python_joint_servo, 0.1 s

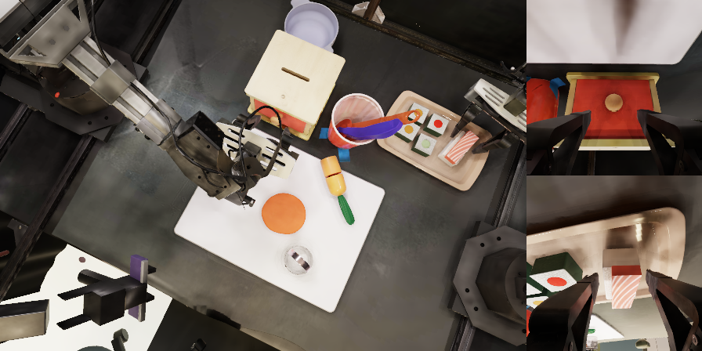R joints -67 13 29 16 66 32, 235 -302 33, -36 11 -93, -29 -96 0, 46. L joints -12 21 14 44 72 57, 70 72 82, 67 0 -74, 0 100 0, 50. Camera -137 -9 707, 18 8 -98, 43 -90 0
right.servo_j([-1.165, 0.223, 0.512, 0.285, 1.145, 0.565])
right.gripper.move(0.046)
left.servo_j([-0.217, 0.373, 0.252, 0.773, 1.257, 0.999])
left.gripper.move(0.050)

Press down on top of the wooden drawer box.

right.servo_j([-1.159, 0.161, 0.435, 0.262, 1.253, 0.563])
right.gripper.move(0.002)
